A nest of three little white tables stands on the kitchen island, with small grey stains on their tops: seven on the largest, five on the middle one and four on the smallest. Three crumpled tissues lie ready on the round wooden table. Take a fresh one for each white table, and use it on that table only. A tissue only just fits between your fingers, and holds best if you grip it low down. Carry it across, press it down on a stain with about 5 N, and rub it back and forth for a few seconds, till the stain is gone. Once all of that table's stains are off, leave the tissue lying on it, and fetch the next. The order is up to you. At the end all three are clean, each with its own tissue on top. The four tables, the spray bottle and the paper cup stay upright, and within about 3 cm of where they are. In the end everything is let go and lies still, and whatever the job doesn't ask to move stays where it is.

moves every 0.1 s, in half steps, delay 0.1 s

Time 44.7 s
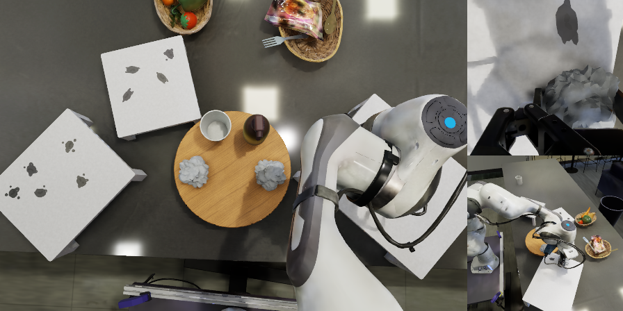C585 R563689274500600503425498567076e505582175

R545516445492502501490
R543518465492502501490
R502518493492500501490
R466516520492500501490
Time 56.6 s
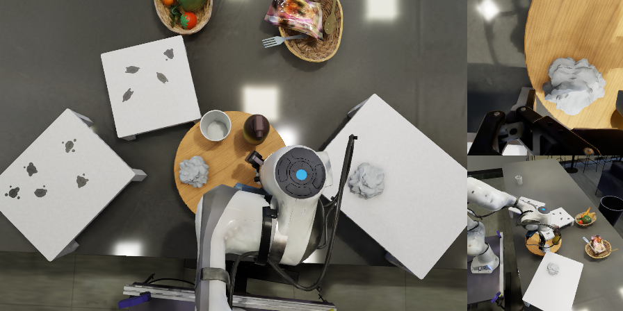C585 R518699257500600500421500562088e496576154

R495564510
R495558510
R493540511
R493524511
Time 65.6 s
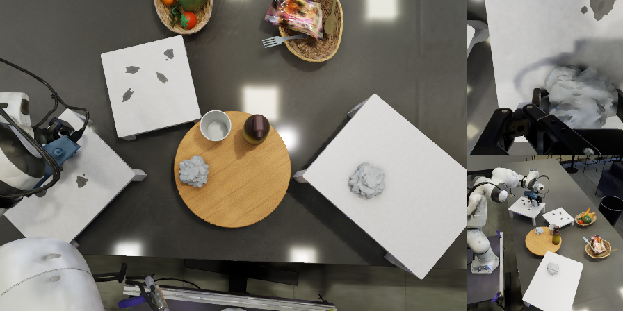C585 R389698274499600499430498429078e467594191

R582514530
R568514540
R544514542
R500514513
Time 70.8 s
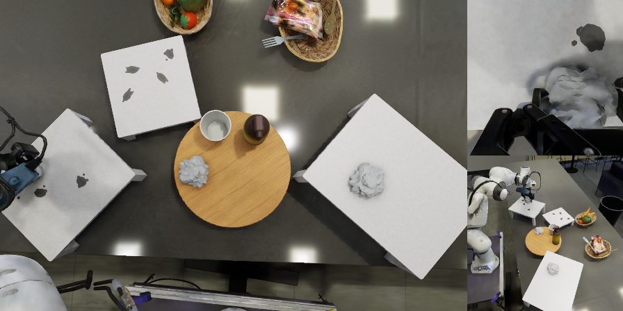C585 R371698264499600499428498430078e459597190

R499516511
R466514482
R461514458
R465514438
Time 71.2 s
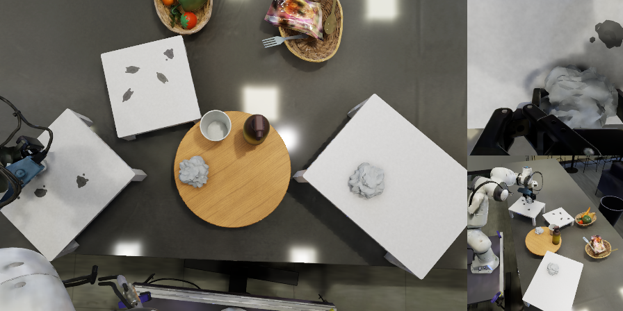C585 R369698264498600499429498430078e459597190

R461512420
R456510407
R453514396
R452516387503504495490
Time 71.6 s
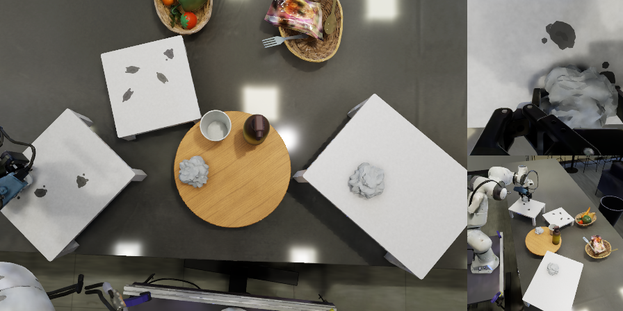C585 R360698253498600498429498429078e456597188

R494516424503504495490
R533518460503504495490
R563516513503504497490
R575516549
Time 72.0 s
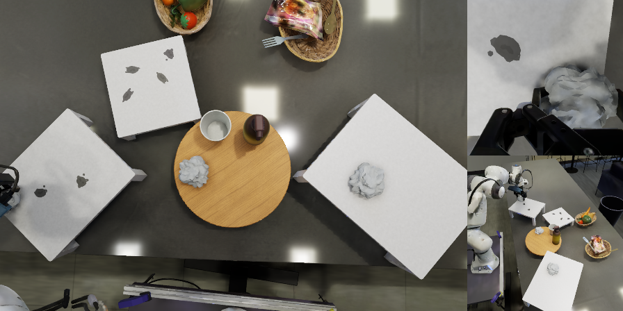C585 R357698245499600499429498429078e455596186

R558516552
R534516550
R497516509
R465516476
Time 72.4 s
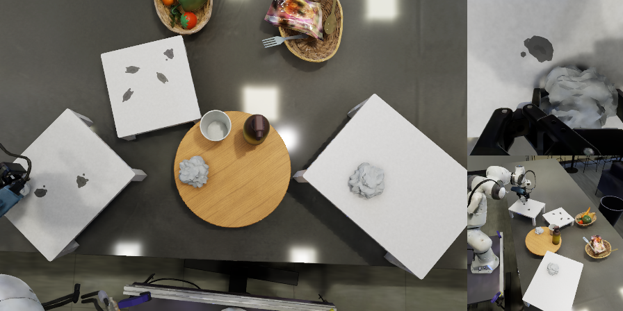C585 R362698251499600499428499431078e456596186

R463514453
R468516435
R502516455
R536516482
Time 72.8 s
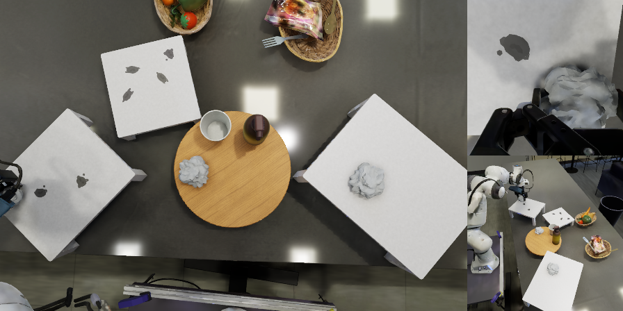C585 R356698245499600499429498429078e455596186

R560516522
R573514549
R556514555
R532516551
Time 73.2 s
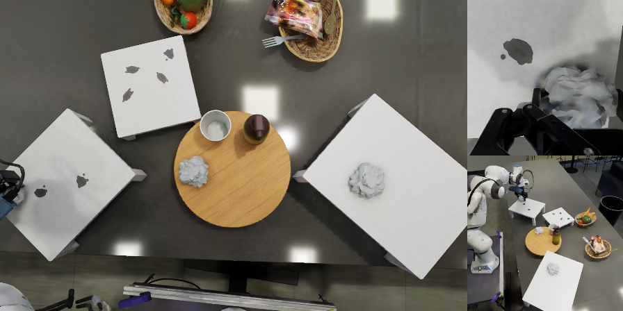C585 R360698249499600499428499430078e456596186

R497516509
R465514476
R465514451
R470514434
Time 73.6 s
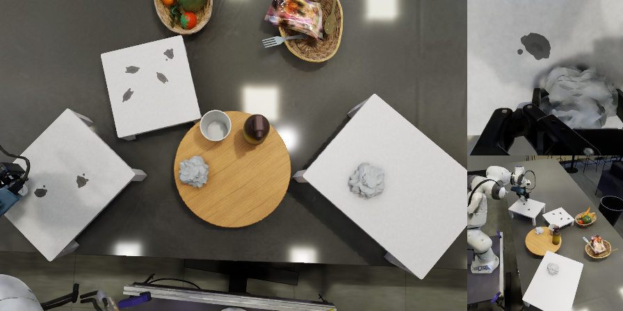C585 R359698249498600499429498430078e456596186

R504516454
R538516481
R549514513
R551514534
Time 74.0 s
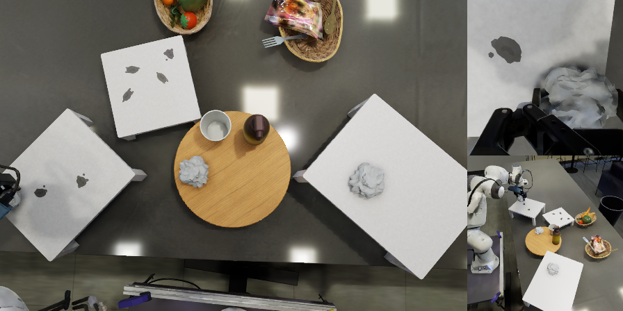C585 R357698245499600499429498429078e455596185

R546514531
R539514523
R532514513
R527514506
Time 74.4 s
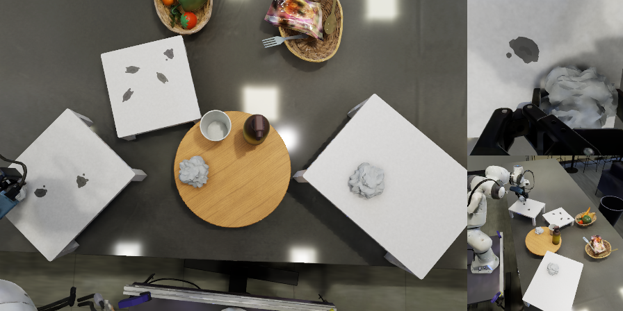C585 R360698249499600499428499431078e456596186

R524514503
R522514503
R522514503
R522512503
R522512503
R522512503
R522512503
R522512503
R522512503
R522512503
R522512503
R521514518
R520514535
R498514513
R475516489
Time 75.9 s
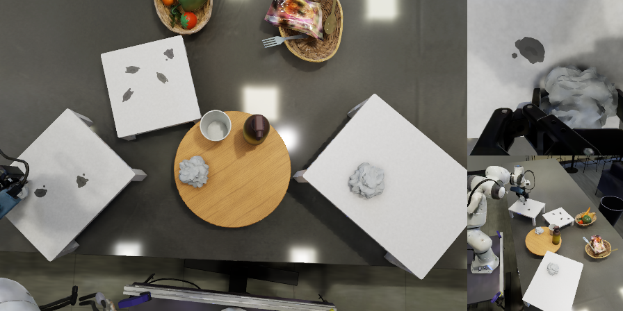C585 R361698250499600499428499431078e456596186

R471516463
R470514442
R508514461
R551512487
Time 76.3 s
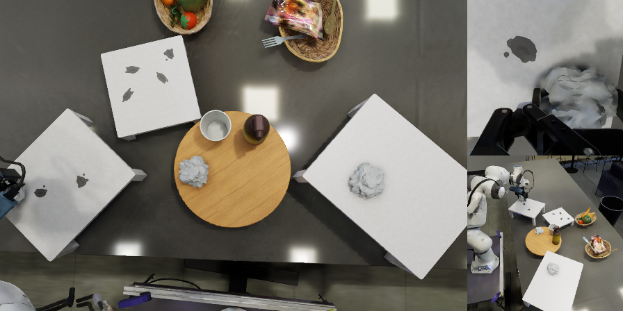C585 R358698246499600499429499429078e456595185

R590510510
R618510526
R636514535
R639516536
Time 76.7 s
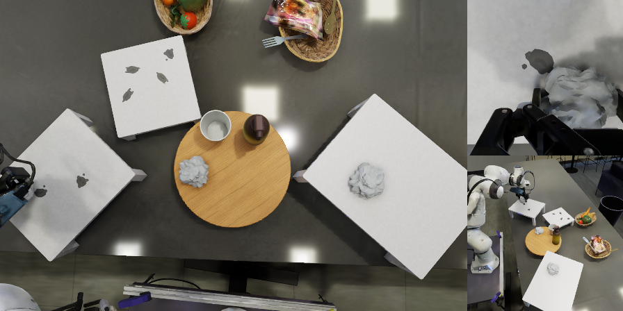C585 R368698251500600500429500430078e460592184

R603518499
R565518460
R515516430
R482516413
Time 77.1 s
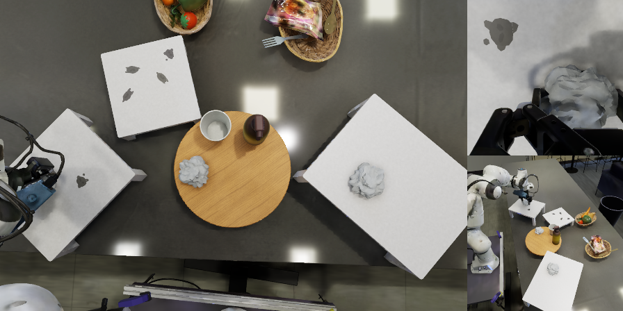C585 R378698253499600501429500430078e464589182

R467516433
R461516460
R491518503
R515516539
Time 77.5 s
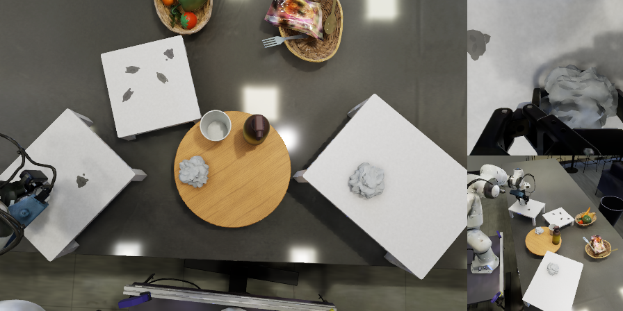C585 R374698247500600500429500429078e464588180

R537514547
R556516549
R545516515
R528516476
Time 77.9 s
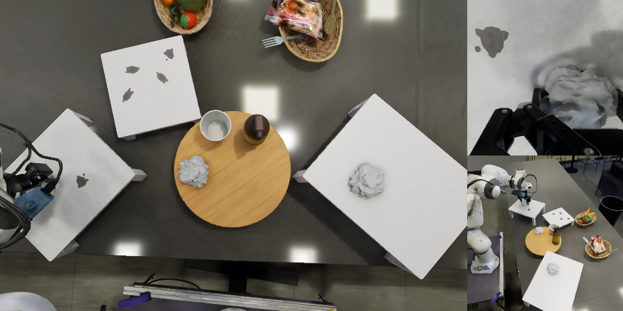C585 R378698252499600500428500430078e465588181

R495516447
R471514425
R461516439
R457516460
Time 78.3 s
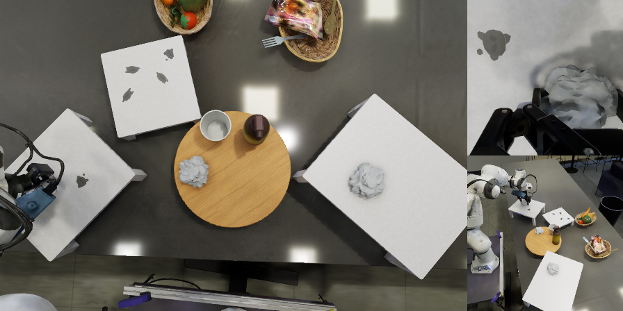C585 R376698248499600500429500429078e465588180

R488516502
R513516540
R537514547
R556516549
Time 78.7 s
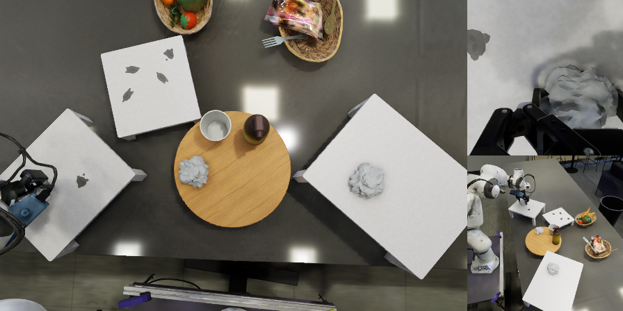C585 R375698249499600500429500430078e464588180

R545516515
R528516478
R497516446
R472514427
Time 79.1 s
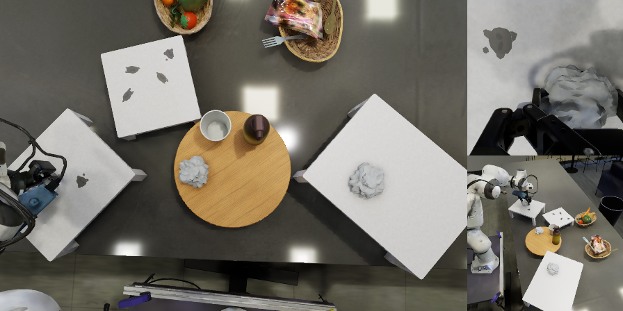C585 R379698252499600500428500430078e465588181

R461516441
R458516461
R489516504
R513516540
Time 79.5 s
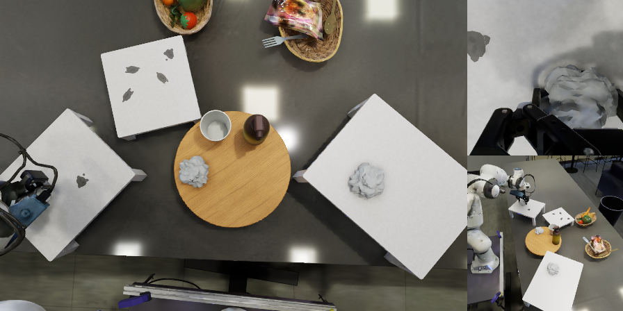C585 R374698246499600500429500429078e465588180

R537514549
R556514549
R584514544
R602510535
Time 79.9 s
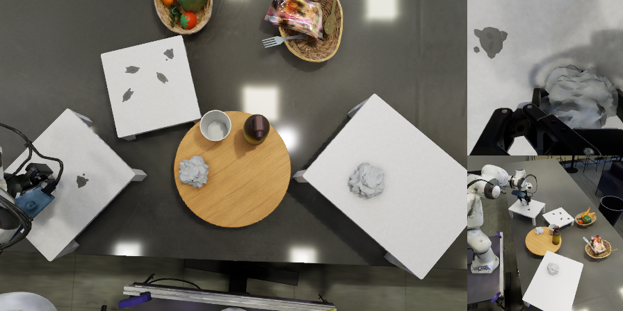C585 R379698253499600500428500430078e466588181

R621510527
R633510521
R624514505
R613516490
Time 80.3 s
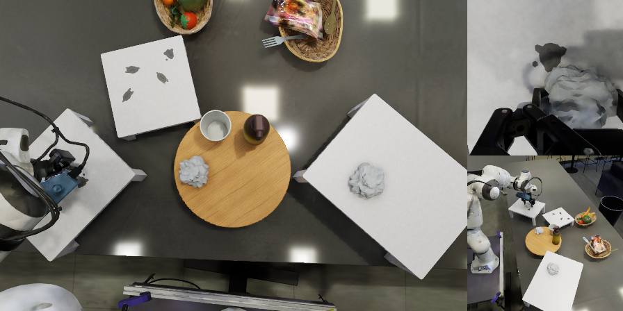C585 R394698259500600500428500430078e470586179

R580516480
R555516475
R535516478
R525516479
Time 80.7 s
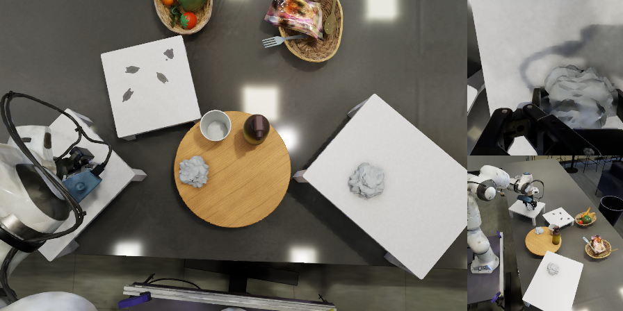C585 R401698259500600500428500430078e473584177

R523516480
R522516482
R522516482
R522516482
R522516482
R522516482
R522516482
R522516482
R522516482
R522516482
R527514472
R534514461
R507514445
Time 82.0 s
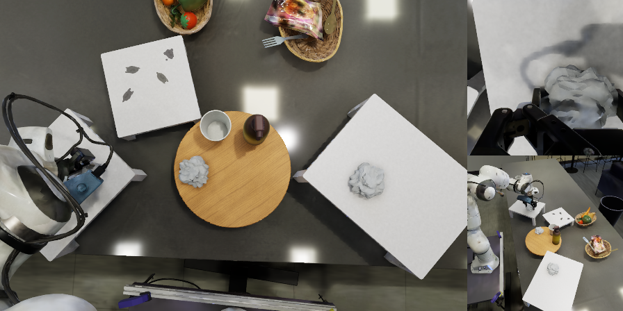C585 R401698258500600501428500430078e474583176

R480516433
R466516450
R461516471
R491516505
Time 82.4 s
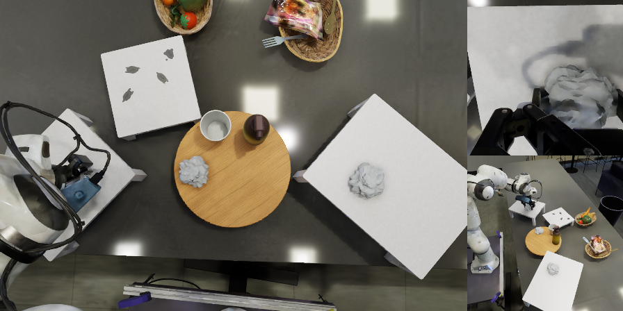C585 R399698254500600501429500429078e474583174

R520516534
R542514539
R561514539
R546516506
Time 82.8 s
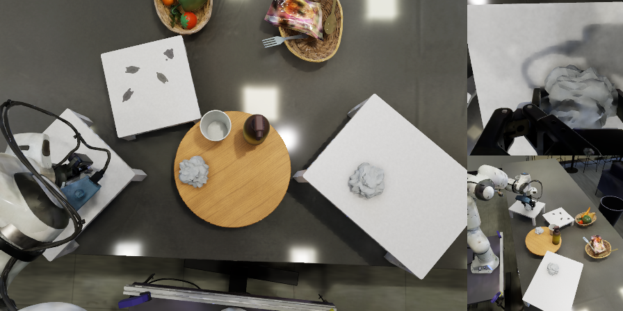C585 R402698257500600501429500430078e474583175

R525516473
R487514448
R460514431
R453514446
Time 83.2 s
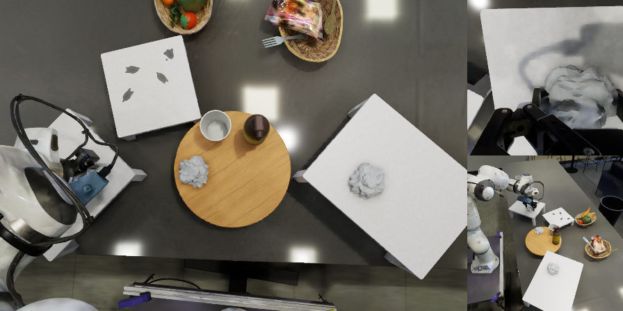C585 R403698257500600501429500430078e474583175

R453516467
R489516504
R521516537
R544514542
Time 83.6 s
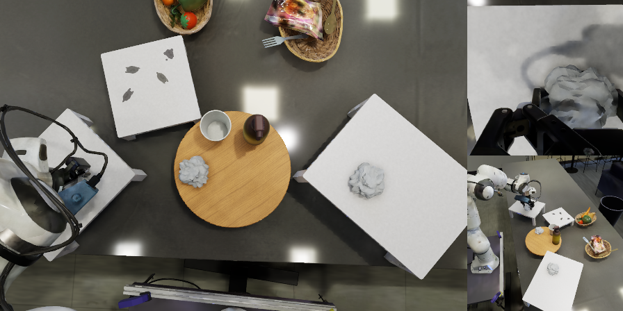C585 R399698254499600500429500430078e474583174

R564514540
R547516508
R525516473
R489516447
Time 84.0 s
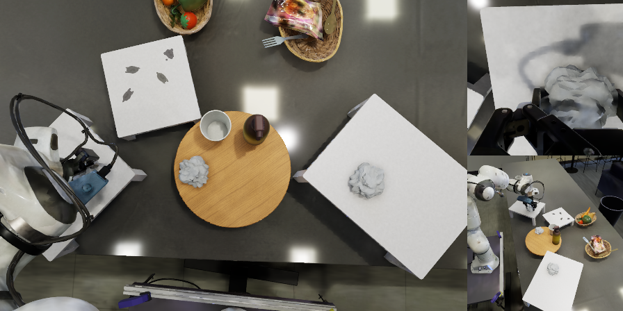C585 R404698259499600500428500430078e474583175

R461514433
R453514448
R454514469
R489516506
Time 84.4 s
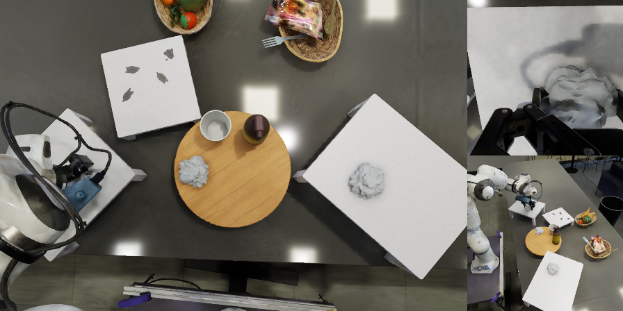C585 R399698254499600500429500429078e474583174

R521516537
R543514540
R564514540
R549516507
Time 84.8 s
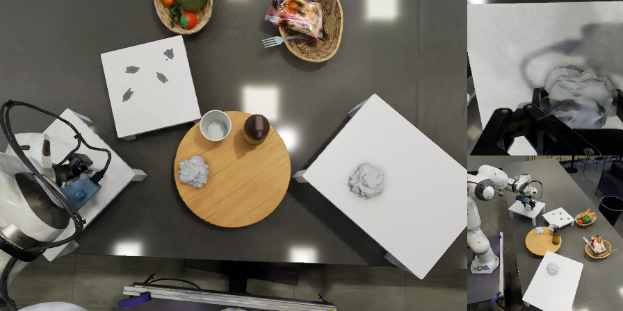C585 R402698257499600501428500430078e474583175

R527516472
R489516449
R463514432
R454508465
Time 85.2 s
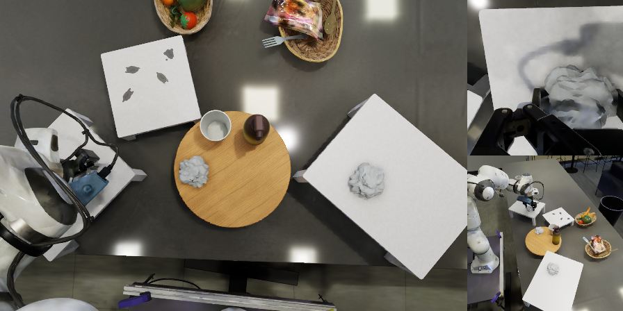C585 R402698257499600500429500430078e474583175

R453504505
R461504547
R461504578
R460504600
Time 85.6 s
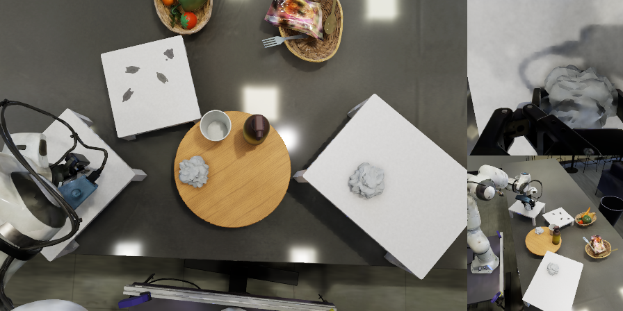C585 R397698258499600500429499429078e472585178

R461504610
R460500614
R460496614
R470496586
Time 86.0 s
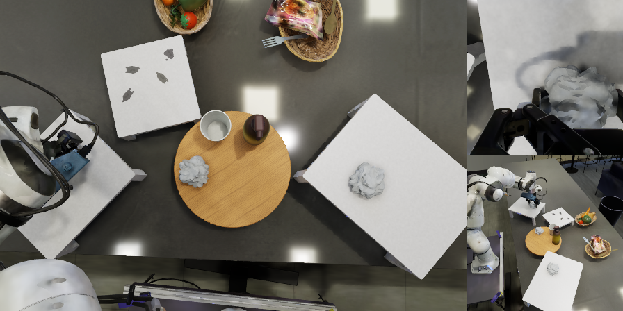C585 R392698272498600499428498430078e469590187

R479496558
R487496532
R494496519
R495496510
